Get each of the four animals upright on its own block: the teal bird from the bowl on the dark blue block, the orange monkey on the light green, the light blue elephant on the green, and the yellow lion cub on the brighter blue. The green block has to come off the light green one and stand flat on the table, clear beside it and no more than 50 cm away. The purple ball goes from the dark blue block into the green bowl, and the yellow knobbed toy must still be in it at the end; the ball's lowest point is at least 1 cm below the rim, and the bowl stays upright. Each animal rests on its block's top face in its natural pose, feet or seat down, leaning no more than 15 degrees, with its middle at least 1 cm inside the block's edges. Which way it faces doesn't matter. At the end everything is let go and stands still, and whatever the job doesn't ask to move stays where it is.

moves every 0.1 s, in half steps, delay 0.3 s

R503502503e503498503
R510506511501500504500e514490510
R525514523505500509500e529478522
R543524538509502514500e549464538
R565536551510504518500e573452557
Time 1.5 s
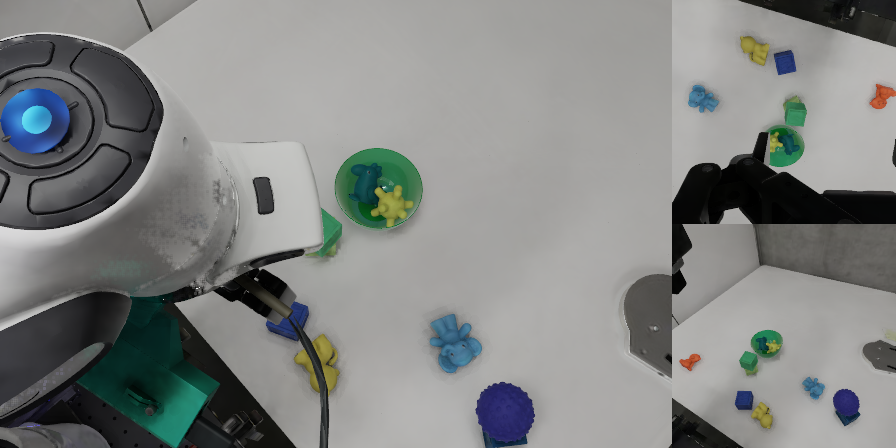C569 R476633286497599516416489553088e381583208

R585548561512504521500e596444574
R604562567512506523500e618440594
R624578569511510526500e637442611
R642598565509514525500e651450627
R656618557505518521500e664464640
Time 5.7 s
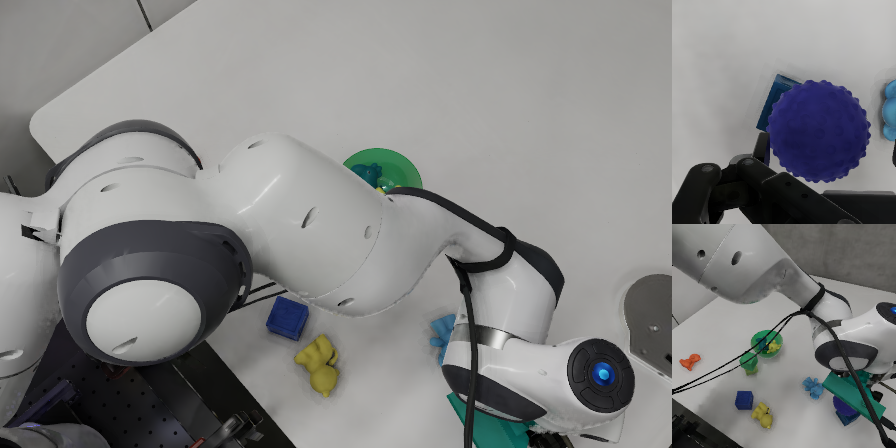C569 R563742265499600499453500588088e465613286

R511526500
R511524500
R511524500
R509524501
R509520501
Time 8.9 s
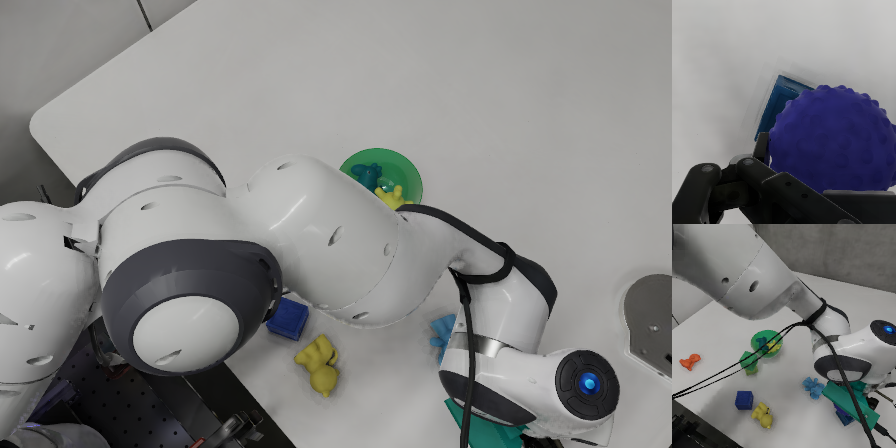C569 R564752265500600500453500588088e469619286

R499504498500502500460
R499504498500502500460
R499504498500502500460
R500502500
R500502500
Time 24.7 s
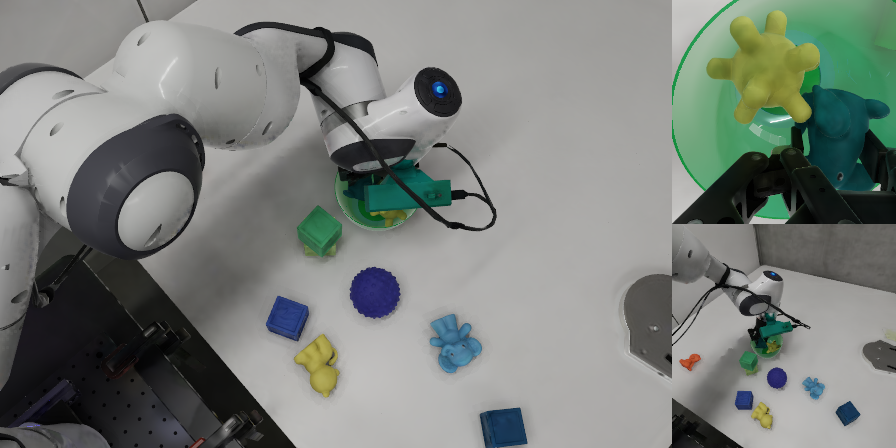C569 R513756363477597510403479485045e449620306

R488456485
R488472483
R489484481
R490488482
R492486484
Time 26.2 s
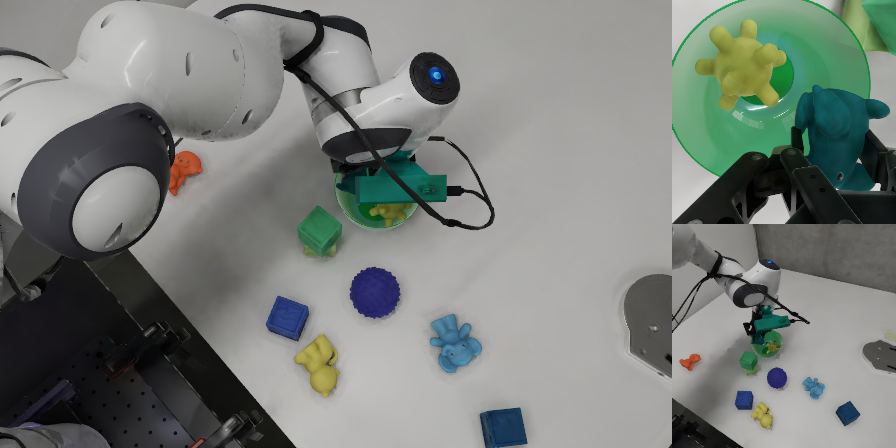C569 R510746361477597510403478488045e445611303

R505504502
R505504502
R505504502
R505482502497502499490
R507462502497504497490
R518446479490518491490
R525434455485530488490
R529440431482538485490
R528448416481542483490
R516466431487532488490
R515474429488532485490
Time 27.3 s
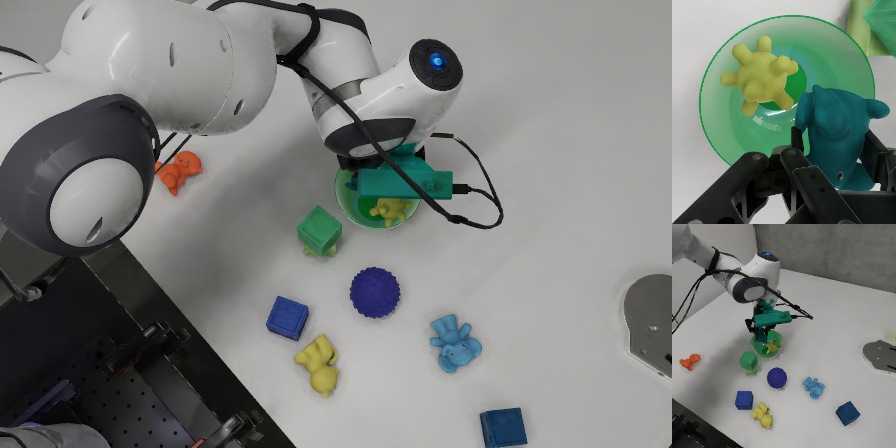C569 R515740358483598506401483498045e443609303

R518478426488536483490
R515482440491528486490
R517482435490530484490
R522482429490534482490
R515484440493528486490
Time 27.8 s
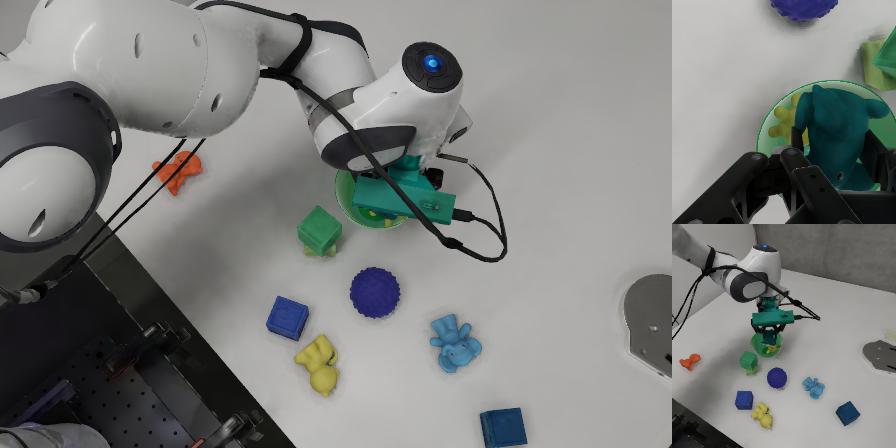C569 R523735345495600499402495521045e438604302

R517484435494532483490
R522484429493536481490
R517486441495528485490
R520488436494530483490
R526490429495534480490
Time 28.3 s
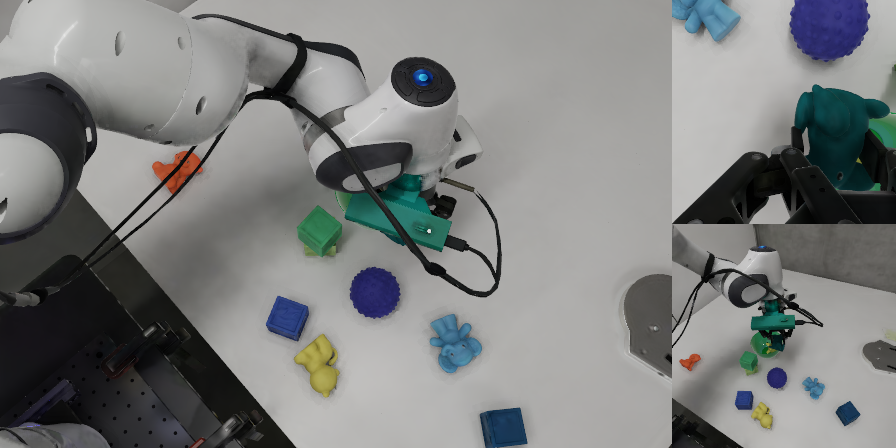C569 R529733333505600492409508540045e434602302

R521492440496528482490
R525496434495530480490
R532498427494534477490
R526500440495528480490
R531502432494530477490
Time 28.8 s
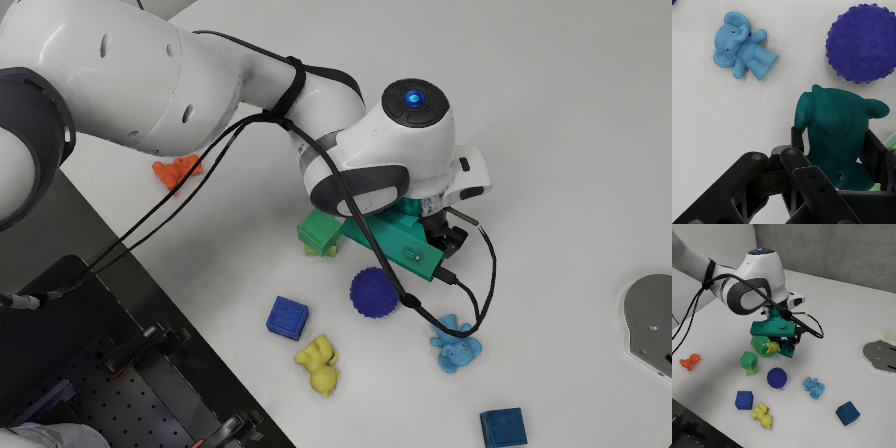C569 R534731322514598487420519556045e431601303

R536502428495532474490
R530504441496528478490
R532506434498530477490
R536506428499532473490
R530504441500526477490
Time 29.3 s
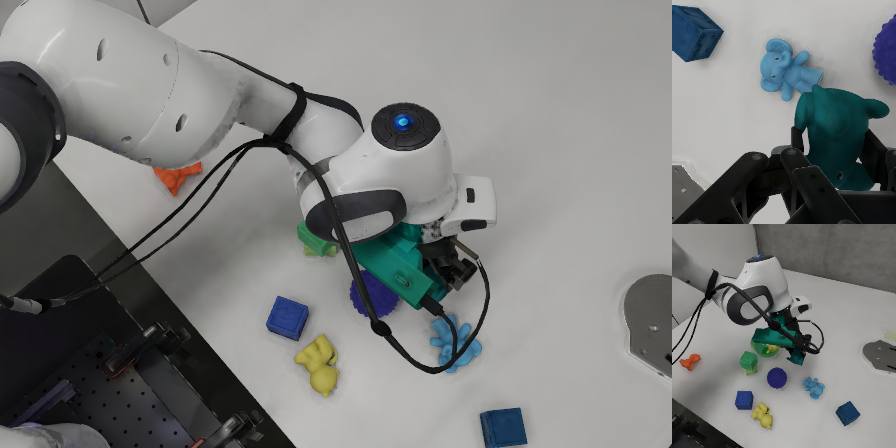C569 R541730310524595480435531570044e429603305

R534504433500530475490
R536506428501532472490
R530504441500526477490
R533506431501528474490
R539508425502532470490
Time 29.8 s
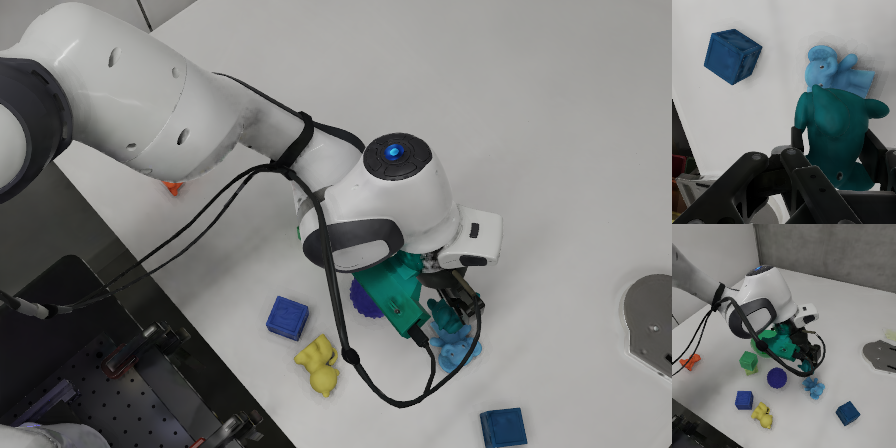C569 R547730298534591475454539580044e429608308

R532508436501526474490
R536512428503528471490
R542512421504530469490
R536512434504524475490
R538518427505526473490
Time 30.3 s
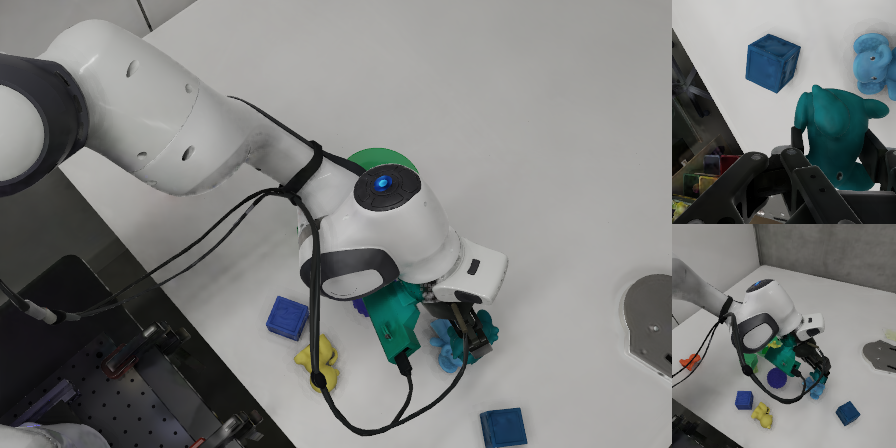C569 R553730287543585469475544586044e430614312

R543522423508528469490
R536522439506522475490
R539528431507524472490
R545532429510526469490
R540530444510522473490
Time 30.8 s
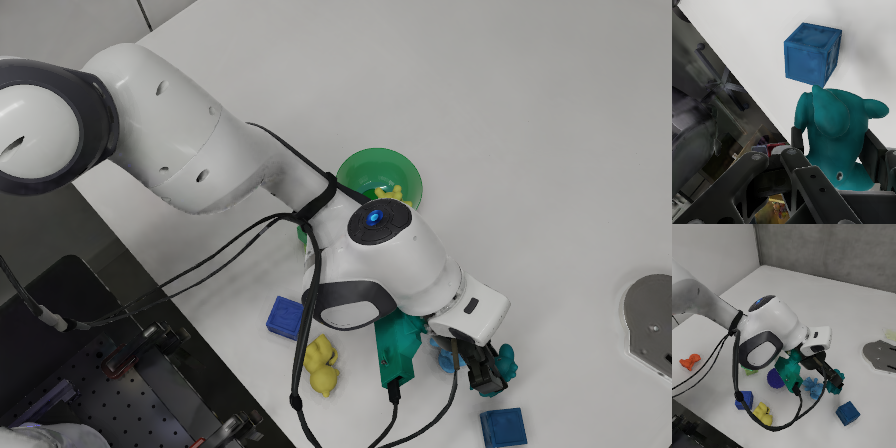C569 R559731275552577463498544590044e433622314

R540542444509522471490
R539548448509522471490
R535550456510520473490
R528556465507516478490
R522554477506512481490
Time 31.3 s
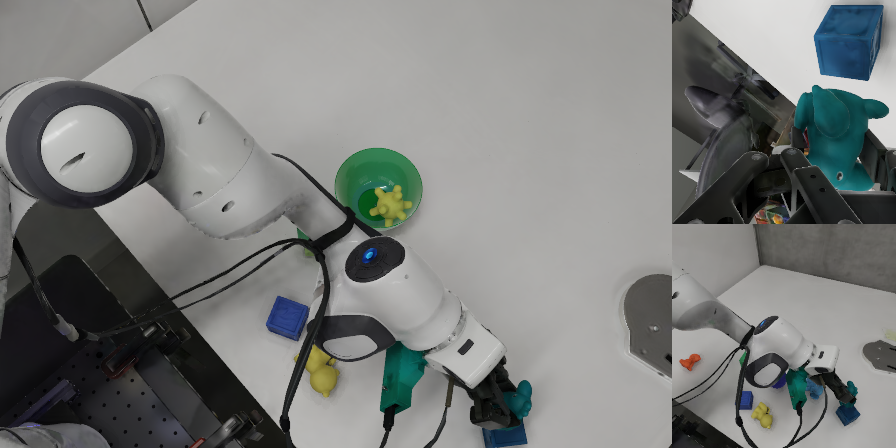C569 R564734264559569459518539590044e440630314

R516550486505508485490
R512544492504506488490
R510538492503506490490
R509532490504506492490
R509530490504506492490
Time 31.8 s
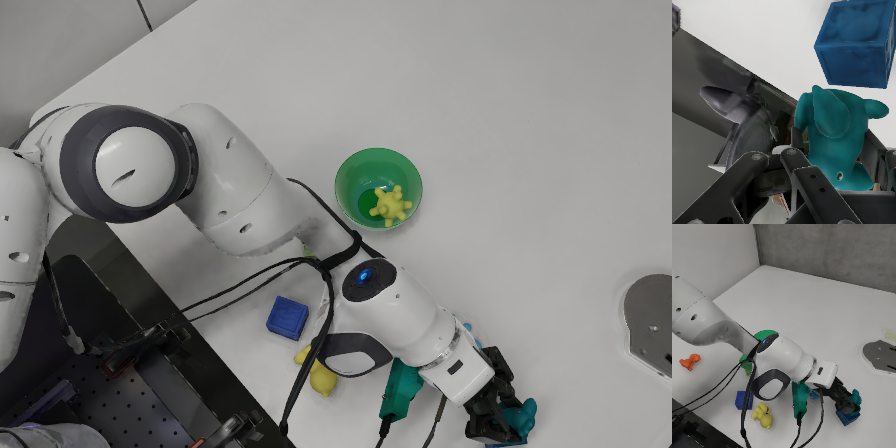C569 R567742259564563456529533590044e444641315

R507530491504504492490
R506530492504504492490
R505524490502504495490
R504520488
R505514490
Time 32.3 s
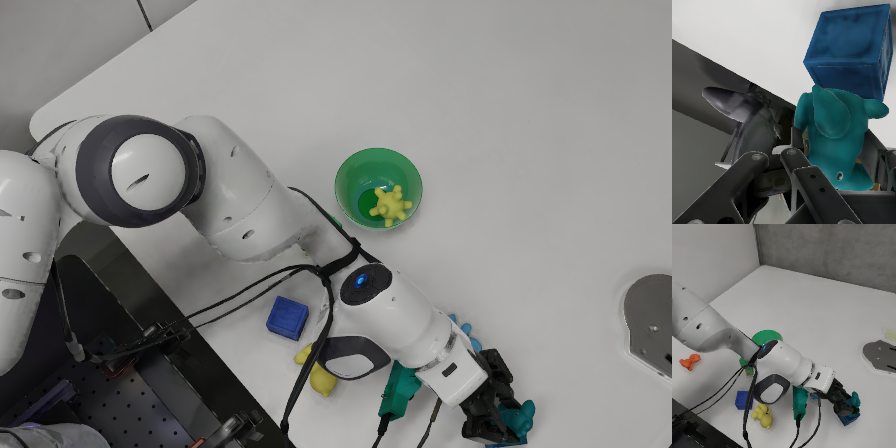C569 R568747260565561455533530590044e444647315

R505510490
R503508490
R503506490
R503506490
R504506492
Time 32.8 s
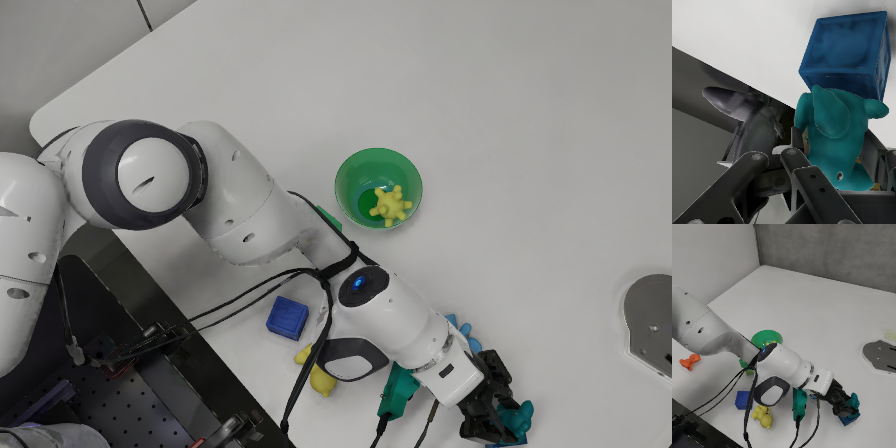C569 R568749259566560455534529589044e444650315

R502506495
R501504497
hold
hold
hold
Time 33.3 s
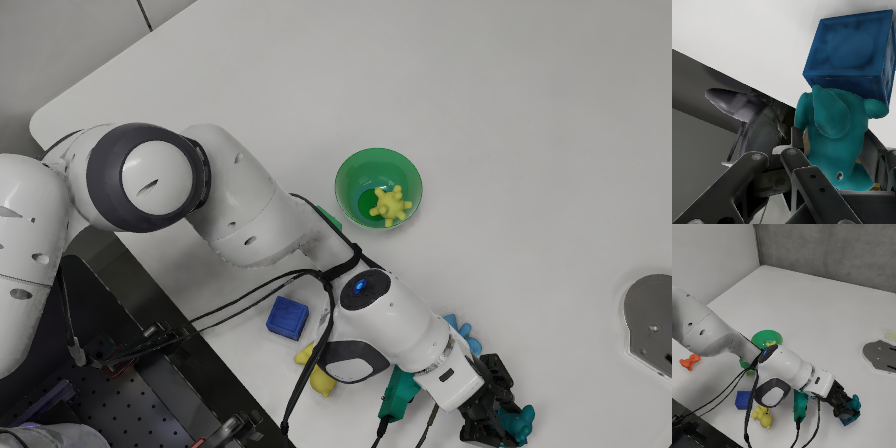C569 R569749258566560455536528589044e445651315

hold
hold
hold
R498498501500500500540
R498498501500500500540
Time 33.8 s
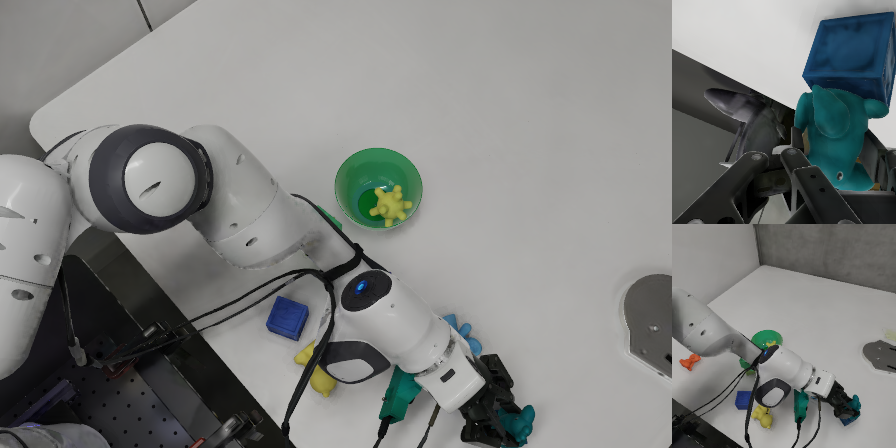C569 R569750258566560455535529589044e445651315

R496498501500500500540
R496498501500500500535
R484488510500500500525
R472476518500500500515
R447458536503496509506
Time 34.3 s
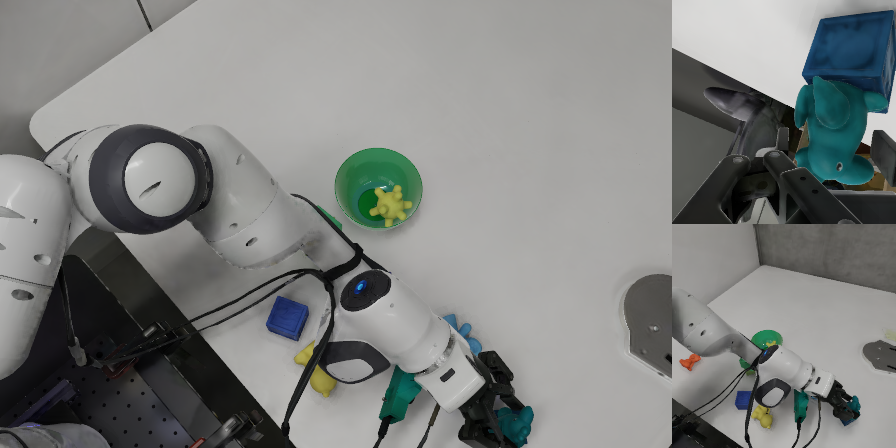C569 R569749258566560455535529589067e445651315

R426442549506494517500
R414442562509490526500
R406452569515488535500
R410468564515488537500
R410482564516488539500
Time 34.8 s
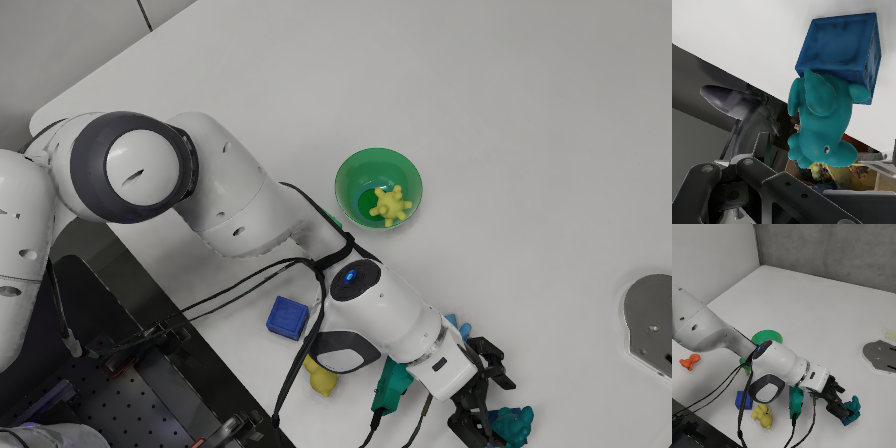C569 R565745263566561457532529590088e442645316

R411488565515486542500
R415496560513488538500
R414498562514486540500
R412498563512486540500
R420498556511488537500
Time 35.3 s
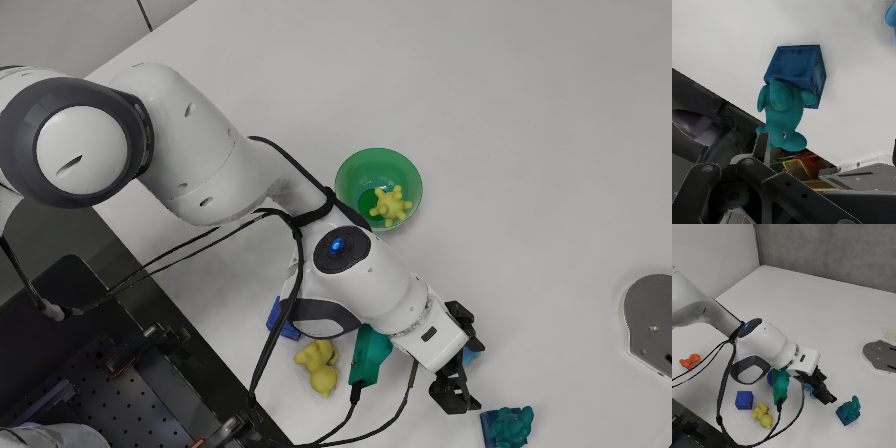C569 R552739277556577469517526595088e436622313

R419498558511486537500
R417500559509486537500
R422502551508488535500
R421500553509488537500
R419502554509486537500
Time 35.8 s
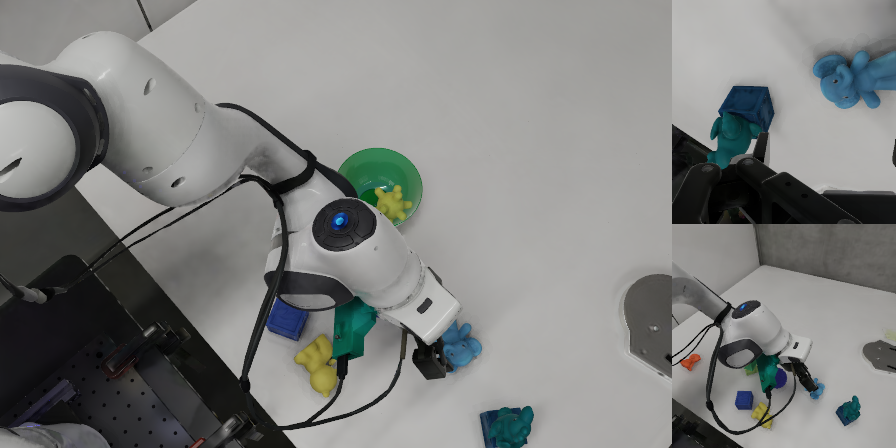C569 R542740290544588480504521598088e432611309

R424502548508488535500
R424504550508488535500
R428506549508488533500
R433508545507490532500
R446510534505492526500
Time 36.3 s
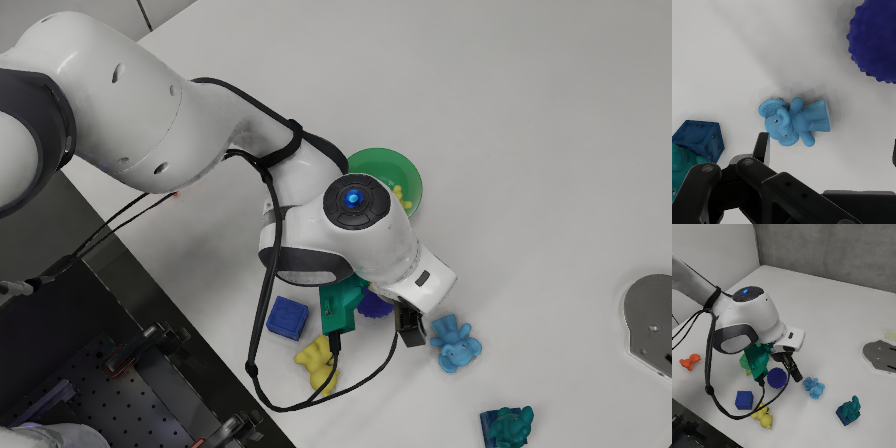C569 R531740303527596490491513599088e429603305

R455520524502494525500
R464528513502494523500
R472532506501494521500
R477532500500496519500
R478528499500498519500
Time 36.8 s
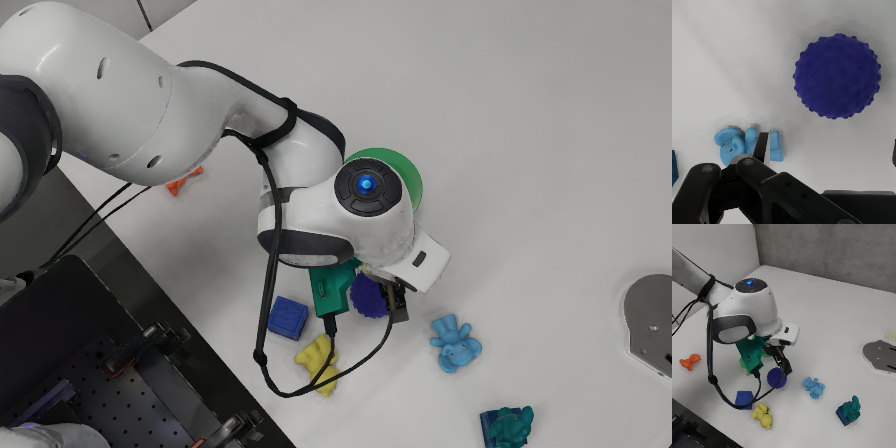C569 R523741312514599497483505598088e429599301

R478528499500498517500
R478528499500500517500
R478530499499500515500
R480528497496500514500
R483524493496502512500
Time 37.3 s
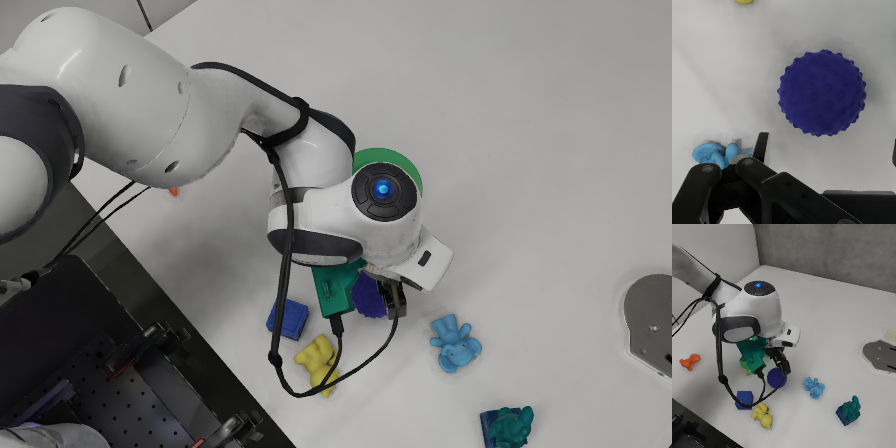C569 R521744314507600501478501598088e433600301

R486522490495502510500
R487522488494504508500
R486522486494504508500
R486522484494504508500
R491520486494504506500
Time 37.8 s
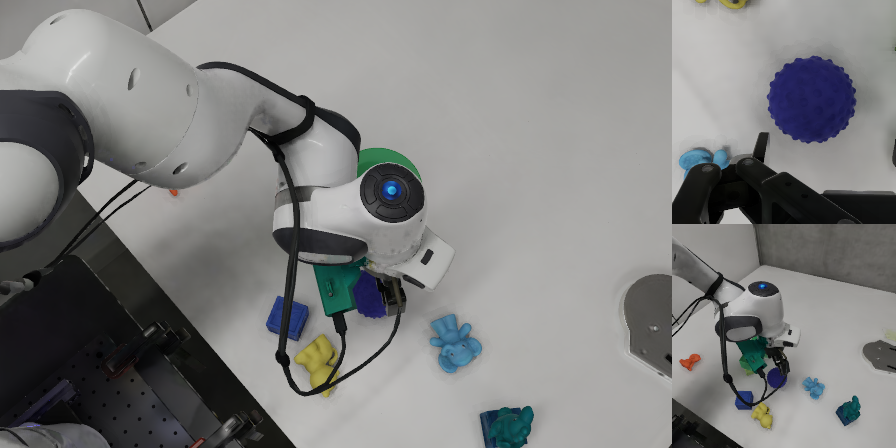C569 R520745316503600502476499597088e434600300

R496514489495504504500
R500508494
hold
hold
R500496500
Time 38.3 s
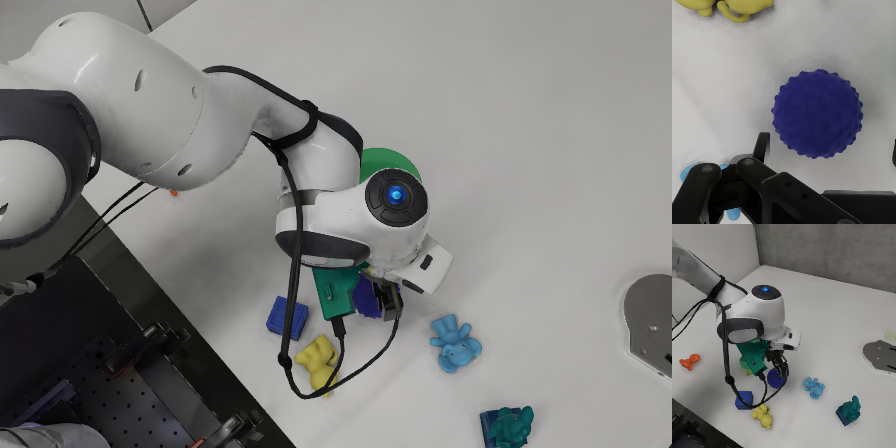C569 R518748314499600501477499597088e435601301

R500494500
R499496498
R499496498
R497496499
R497496499
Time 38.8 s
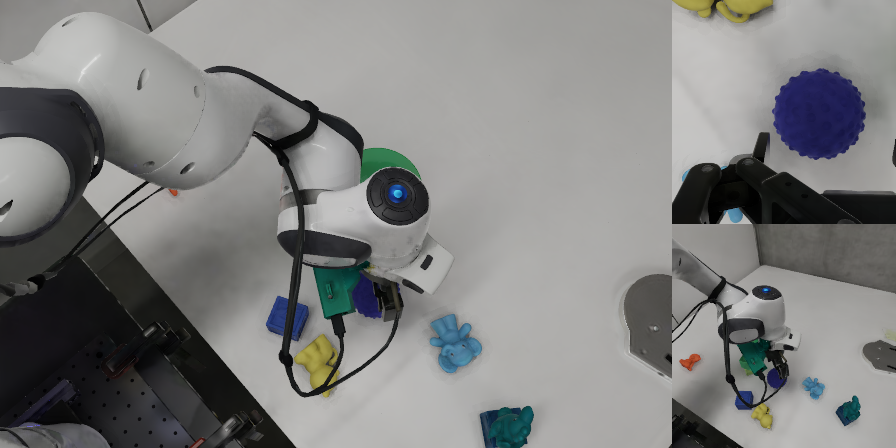C569 R518748314499600500478500598088e435602302

R498496501
R496496501
R496526501
R496548501
R496564501
R503570501
R511566500
R515560501502496493500
R517550500502496493500
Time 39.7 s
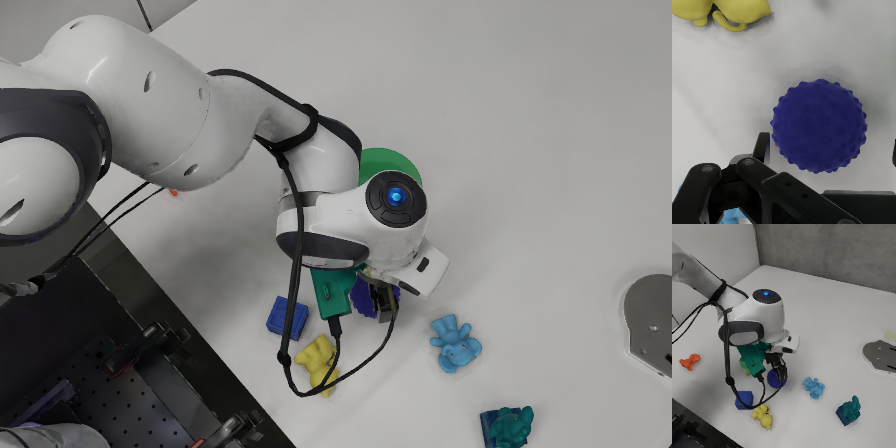C569 R516752314497600499479500598088e436604303

R517544500502496495500
R515538501502496495500
R516534503502496495500
R515534501502498495500
R513534502502498495500
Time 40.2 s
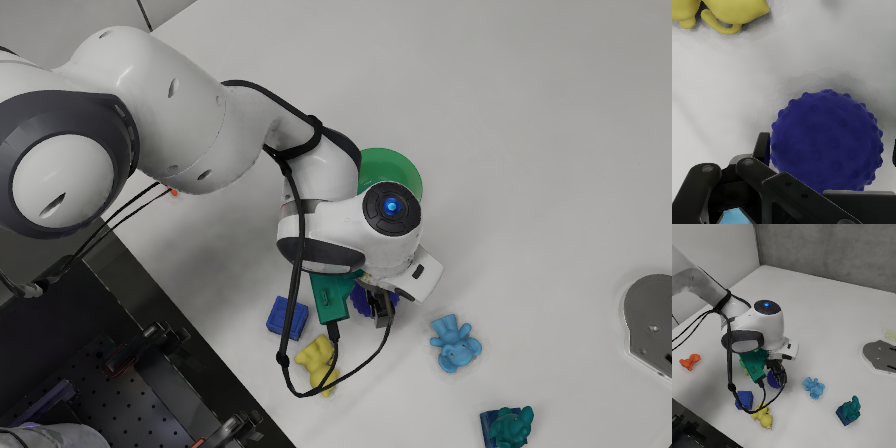C569 R516760314497600498479501598088e439609305

R513530502502498495500
R513524500502496495500
R513520500502496495500
R513516502504496494500
R513516502504498494500
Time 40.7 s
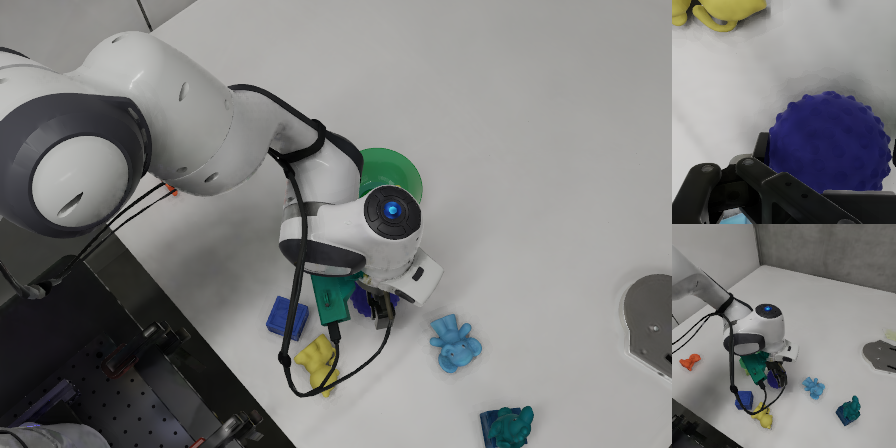C569 R516763314497600498479501598088e440612306

R511514500502498495500
R508514499
R506510500
R504506501
hold
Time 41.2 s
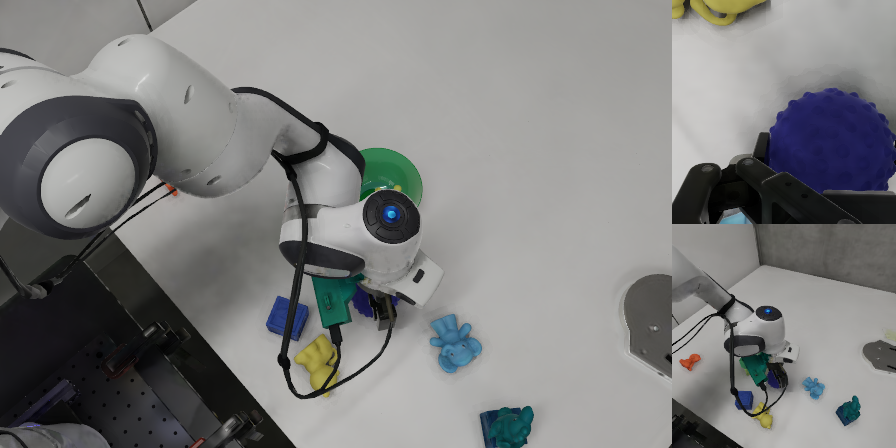C569 R517764314499600499478500598088e441613306

hold
hold
hold
hold
hold
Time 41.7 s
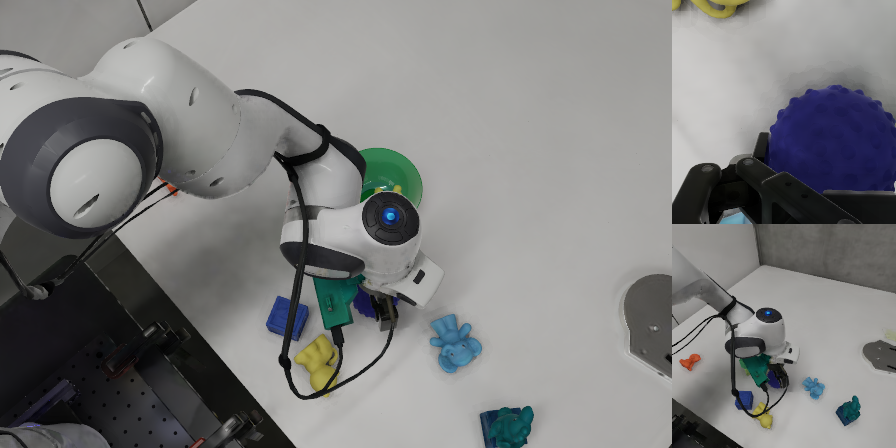C569 R518766314500600499478501597088e442614307

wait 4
R497496499500500500460
R498496501500500500460
R497498499500500500460
R496500499500500500460
R496500499500500500460
R496500499500500500460
hold
